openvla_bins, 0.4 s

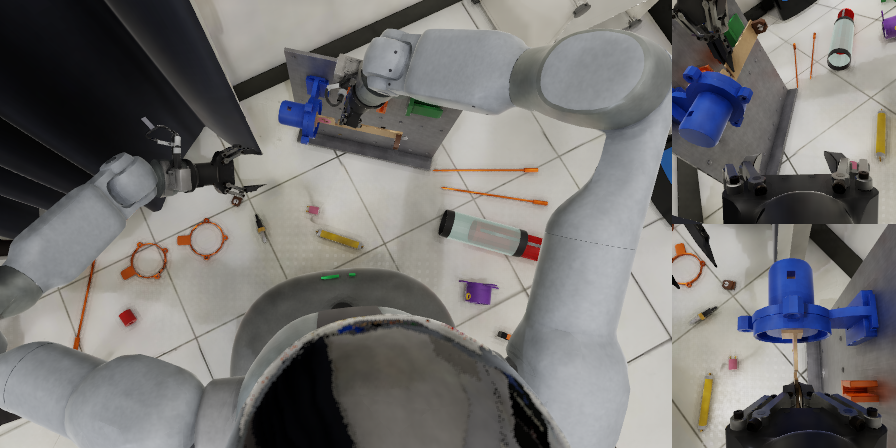R 13 -233 1002, -27 11 96, 22 -96 17, 4. L -173 -128 1016, 74 -16 66, 2 98 22, 71. Camera 1268, 0 -18 -98

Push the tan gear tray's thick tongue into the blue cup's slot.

128 128 128 128 127 127 52 128 128 128 128 128 128 188
